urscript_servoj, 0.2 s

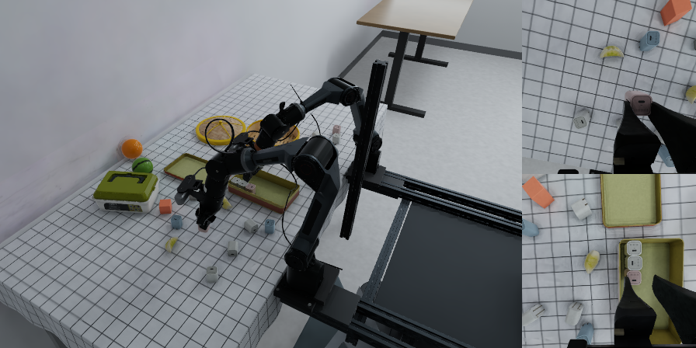R joints 58 117 -96 -21 59 71, 294 56 91, 34 0 -94, -6 -100 -2, 35. L joints 2 80 -49 3 46 -12, 290 317 104, 28 6 -96, 21 -98 0, 29. Camera -213 932 875, 37 -70 -61, -88 -47 1
servoj([1.0113, 2.0395, -1.6770, -0.3623, 1.0373, 1.2464]) # right
rq_move(165) # right
servoj([0.0393, 1.3904, -0.8559, 0.0440, 0.8102, -0.2150]) # left
rq_move(180) # left

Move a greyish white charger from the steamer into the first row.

servoj([0.9330, 1.9900, -1.6984, -0.3071, 1.1004, 1.1437]) # right
rq_move(164) # right
servoj([-0.1877, 1.4208, -0.9941, 0.1029, 0.9392, -0.3947]) # left
rq_move(211) # left
